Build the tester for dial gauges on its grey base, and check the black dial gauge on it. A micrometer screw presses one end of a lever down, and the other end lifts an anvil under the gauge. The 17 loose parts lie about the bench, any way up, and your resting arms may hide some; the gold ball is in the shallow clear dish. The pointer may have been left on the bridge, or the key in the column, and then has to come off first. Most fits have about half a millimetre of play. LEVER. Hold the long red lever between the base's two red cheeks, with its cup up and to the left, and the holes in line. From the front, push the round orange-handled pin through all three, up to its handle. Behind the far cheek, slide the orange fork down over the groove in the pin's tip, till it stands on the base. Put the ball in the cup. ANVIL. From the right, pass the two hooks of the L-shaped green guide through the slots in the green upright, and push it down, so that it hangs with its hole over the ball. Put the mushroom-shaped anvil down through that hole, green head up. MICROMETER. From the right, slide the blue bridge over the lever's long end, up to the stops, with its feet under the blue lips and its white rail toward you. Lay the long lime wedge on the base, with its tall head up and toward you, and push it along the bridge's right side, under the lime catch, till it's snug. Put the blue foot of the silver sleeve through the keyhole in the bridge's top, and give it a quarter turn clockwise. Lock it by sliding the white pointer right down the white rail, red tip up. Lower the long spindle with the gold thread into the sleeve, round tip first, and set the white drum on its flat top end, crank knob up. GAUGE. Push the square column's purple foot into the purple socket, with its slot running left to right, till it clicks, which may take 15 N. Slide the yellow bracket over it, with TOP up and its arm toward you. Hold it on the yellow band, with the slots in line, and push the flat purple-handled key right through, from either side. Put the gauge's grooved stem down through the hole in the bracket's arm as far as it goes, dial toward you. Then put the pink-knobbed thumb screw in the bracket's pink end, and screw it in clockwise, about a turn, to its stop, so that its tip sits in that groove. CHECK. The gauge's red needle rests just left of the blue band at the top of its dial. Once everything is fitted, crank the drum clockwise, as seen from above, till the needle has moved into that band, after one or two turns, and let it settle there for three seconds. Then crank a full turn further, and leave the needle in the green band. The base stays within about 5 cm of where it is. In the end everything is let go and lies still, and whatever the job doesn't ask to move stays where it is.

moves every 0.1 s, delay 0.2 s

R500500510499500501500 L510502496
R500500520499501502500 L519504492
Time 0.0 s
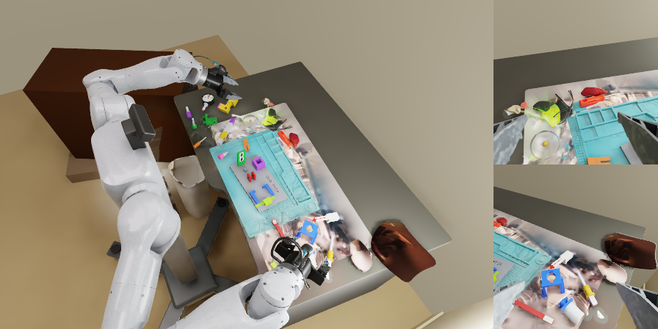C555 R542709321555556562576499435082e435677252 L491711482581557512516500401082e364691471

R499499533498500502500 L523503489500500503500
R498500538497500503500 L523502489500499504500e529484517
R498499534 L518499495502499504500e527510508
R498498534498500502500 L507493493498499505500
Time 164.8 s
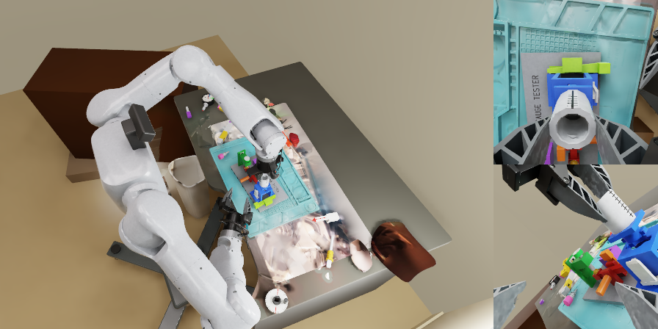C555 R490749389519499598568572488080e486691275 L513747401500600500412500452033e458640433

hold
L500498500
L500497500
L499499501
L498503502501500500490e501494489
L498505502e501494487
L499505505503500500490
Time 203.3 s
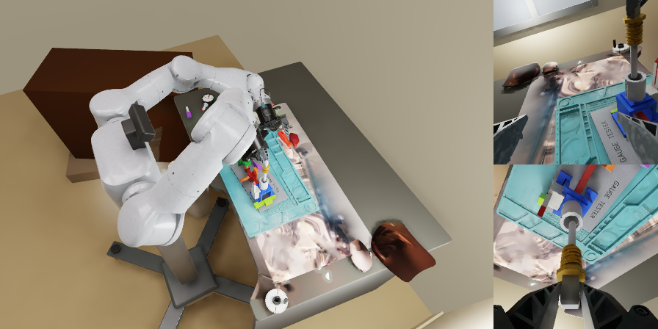C555 R514722400542587475553499585015e484622352 L530735433536538415407525472082e440676468

R499506499
R499506499
R499507499e496499505
R499507499e495499506
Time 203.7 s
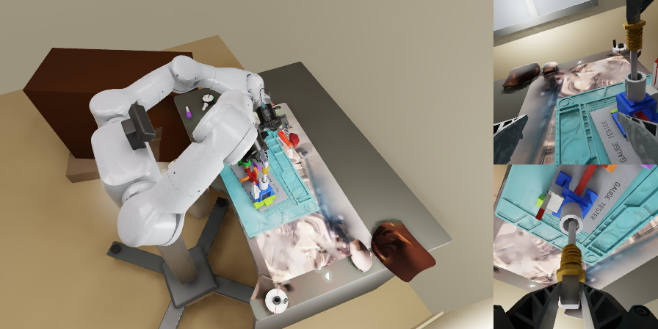C555 R514724400542587475553499585015e484623353 L530735433536538415407525472082e440676468

R501504499
R500504499
R499506499
R499507499
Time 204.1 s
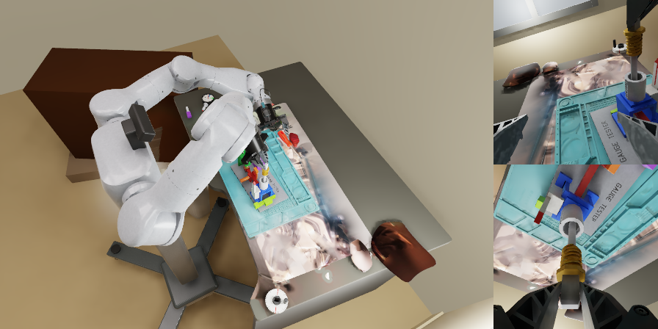C555 R514726400542587475553499585015e484623354 L530735433536538415407525472082e440676468

R499506499
R499506499
R499506499e496500505
R499507499e495500506
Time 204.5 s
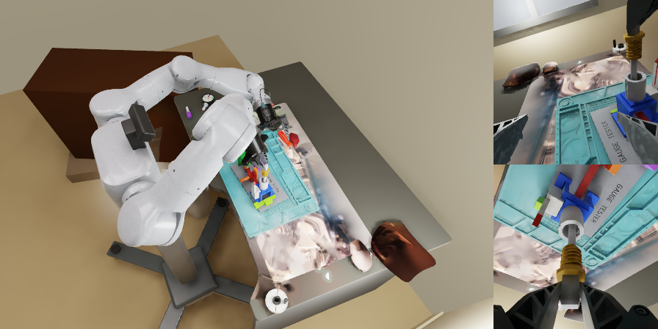C555 R514728400542587475553499585015e484624355 L530735433536538415407525472082e440676468

R500504499
R500504499
R500505499
R499507499
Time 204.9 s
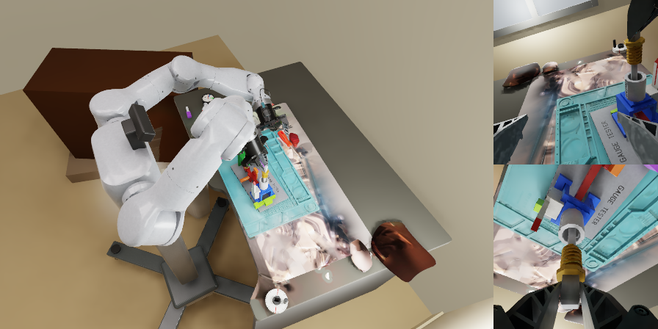C555 R514730400542587475553499585015e483624357 L530735433536538415407525472082e440676468

R499506499
R500500500
R500500500
hold
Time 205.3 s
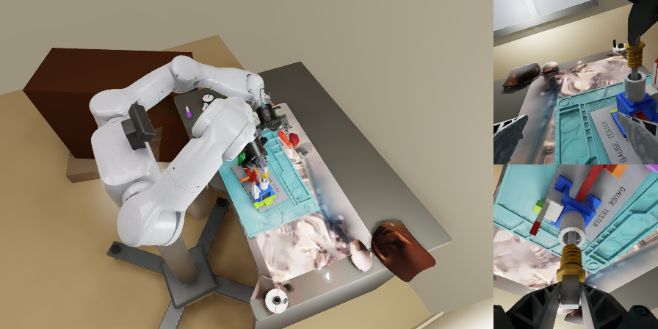C555 R514732400542587475553499585015e484625357 L530735433536538415407525472082e440676468

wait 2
R500500500
R499499500
R499501500
R500503500
R500505499
R500504500
R499504500e495499505
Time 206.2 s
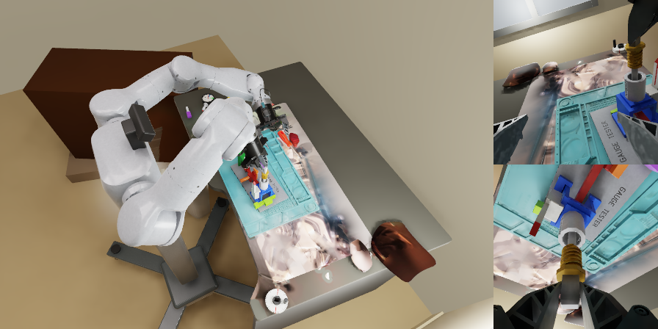C555 R514732400542587475553499585015e483625357 L530735433536538415407525472082e440676468

R500505500e495499505
R501505499
R500503500
R500504500
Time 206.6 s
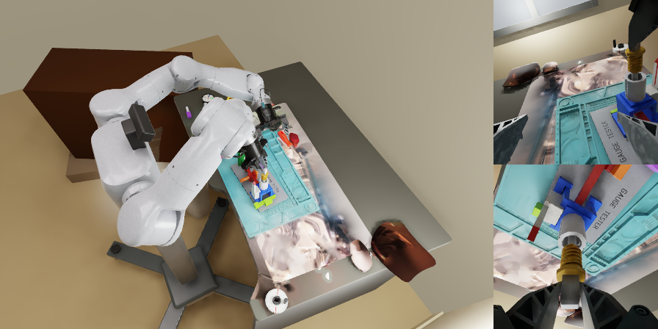C555 R514734400542587475553499585015e483626359 L530735433536538415407525472082e440676468

R500505500
R500506500
R500504500
R500504500
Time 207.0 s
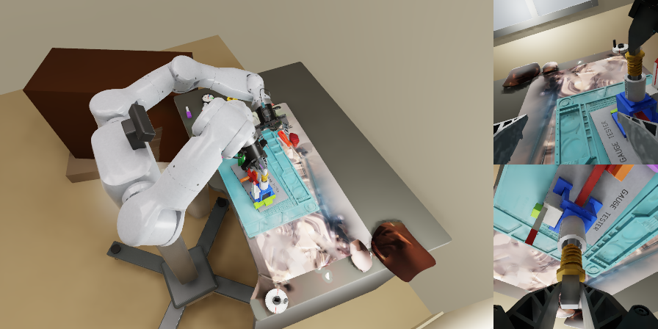C555 R514736400542587475553499585015e483627359 L530735433536538415407525472082e440676468

R500505499
R500506499
R500504500e497500504
R500504500e496500504
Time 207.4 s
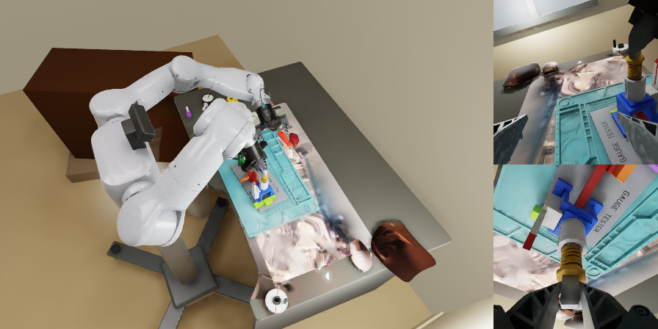C555 R514737400542587475553499585015e484628360 L530735433536538415407525472082e440676468

R500504500
R500505500
R500505500
R500500500
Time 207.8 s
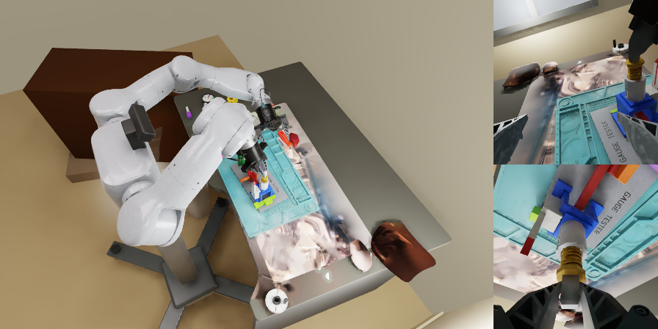C555 R514739400542587474553499585015e483628361 L530735433536538415407525472082e440676468

hold
R500500500
hold
R500500500500500500514
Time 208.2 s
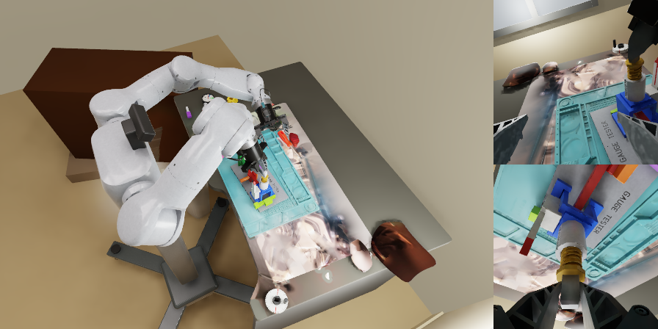C555 R514739400542587474553499585015e483628361 L530735433536538415407525472082e440676468

R500500500500500500513
R500500500500500500510
hold
hold
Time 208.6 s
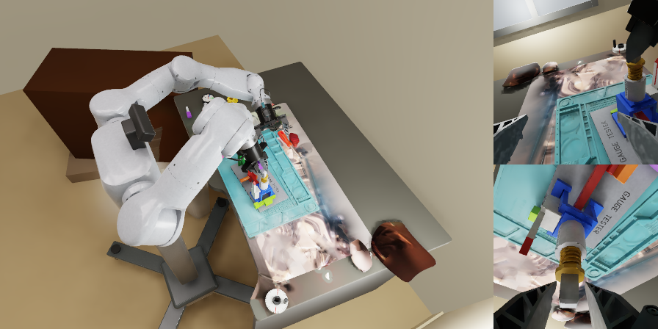C555 R514739400542587474553499585025e483628361 L530735433536538415407525472082e440676468

hold
R495490502
R490480504
R490473490500501499540
R493472473499503498540
R498483463498504498540
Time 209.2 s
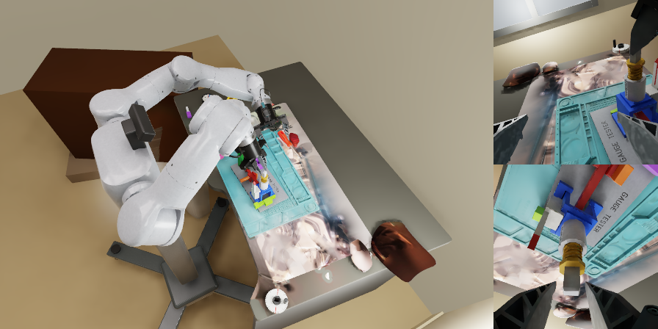C555 R512734400542587474554499584032e481625360 L530735433536538415407525472082e440676468

R501494463499504498524
R501500462498505498512
R501500474498504499500e493490493
R501503475499503499500e492491496
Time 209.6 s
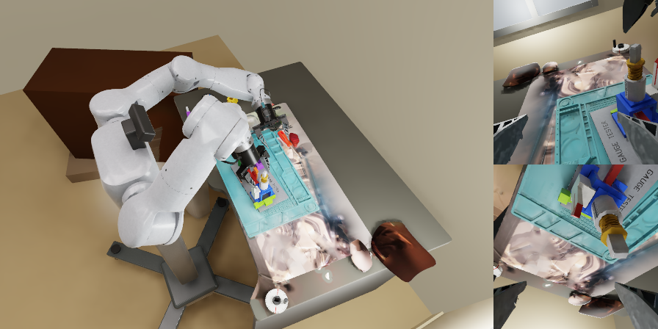C555 R511729387543585470558499582080e480618352 L530735433536538415407525472082e440676468

R504504469498503497500
R502506461497504498500
R501504474499503499500
R500505474499503499500e494495498
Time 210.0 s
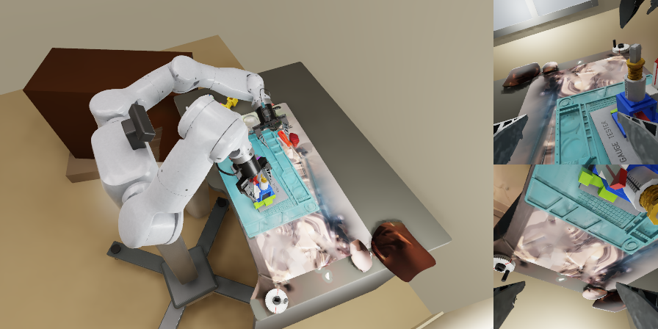C555 R511731375544583466561500579081e478616349 L530735433536538415407525472082e440676468

R502508469498504498500e493495501
R503508462497504497500
R501506475498503498500
R499508475498504499500e497499503
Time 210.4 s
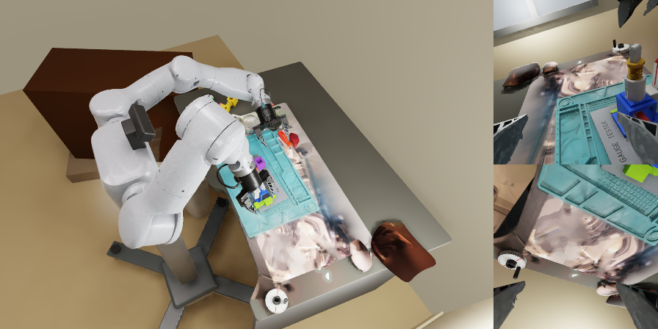C555 R512733363544581462565500576081e478615347 L530735433536538415407525472082e440676468

R501512470498504499500e496500506
R502512463497504498500
R500508475498503499500
R498511475498503500500e499503508
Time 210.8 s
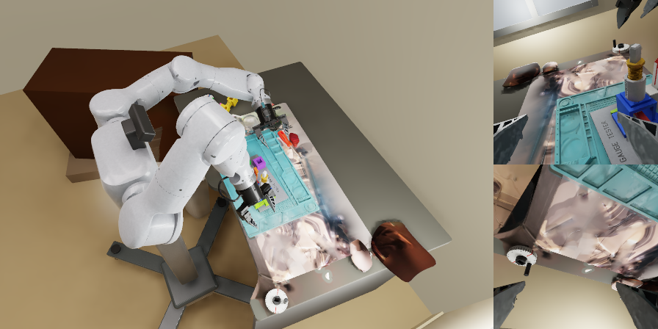C555 R513737352545579458569499573081e478615348 L530735433536538415407525472082e440676468

R501514471498503499500e500505512
R501515463496503498500
R499511475498503499500
R498513475498504500500e503508511
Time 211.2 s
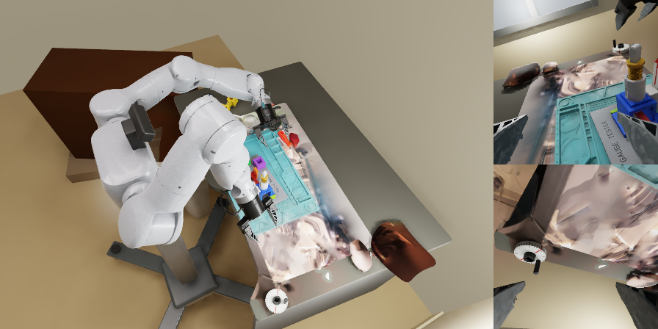C555 R514742342545577455572499570081e479617350 L530735433536538415407525472082e440676468

R500516471498504499500e503512515
R501517465496503498500
R498512476498502500500
R497514476498503500500
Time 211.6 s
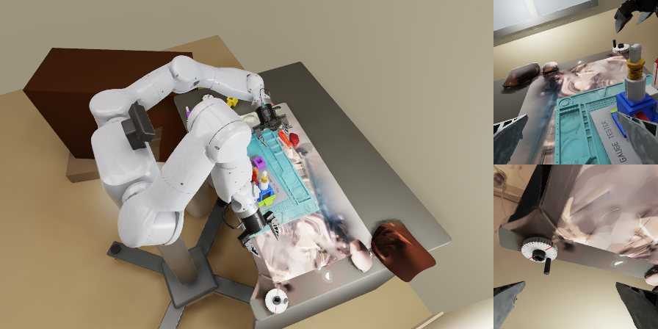C555 R514747331544575451575499566081e482621352 L530735433536538415407525472082e440676468

R500518472498504499500e510520513
R498523466497504499500e512526516
R500514478497501499500
R498516479498502500500
